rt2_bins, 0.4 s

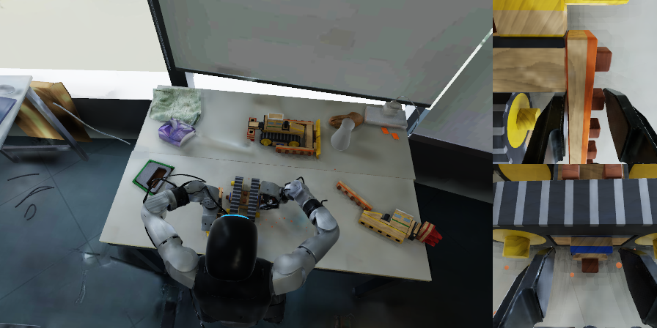R 319 -68 31, 3 71 -71, 100 -5 -1, 51. L 247 105 32, -2 0 -100, 6 100 0, 27. Camera -153 -39 1107, 51 3 -86, 7 -100 0

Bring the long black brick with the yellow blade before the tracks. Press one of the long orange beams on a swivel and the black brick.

0 128 129 127 129 128 128 220 128 128 128 128 129 127 255
